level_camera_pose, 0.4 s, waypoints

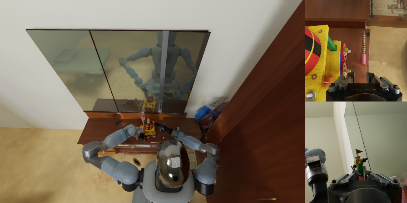R 25 1093 652, -89 -32 32, 26 22 94, 13. L -64 1251 557, 45 89 10, 5 9 -99, 29. Camera 1340, 0 75 66, 100 0 0
R506773413411468532526522594013 L484813389545589510505509401029

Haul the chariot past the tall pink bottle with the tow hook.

R507772420411468533527521594000 L494821388544589508504507400028
